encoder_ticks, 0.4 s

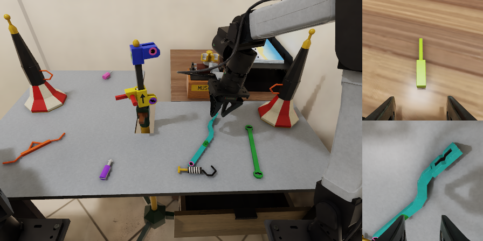R joints 23 109 80 -57 -11 11, 326 -135 68, -1 21 -98, 21 -96 -21, 32. L joints 44 78 27 -12 -43 -53, 105 570 53, -24 73 -64, 95 31 0, 46. Camera -166 -14 465, 75 -2 -66, -1 -100 3
2310,3290,2963,1398,1920,2176,32,2543,2936,2355,1915,1553,1442,46

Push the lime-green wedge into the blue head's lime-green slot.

2310,3290,2963,1398,1920,2176,33,2601,3007,2337,2048,1582,1508,47
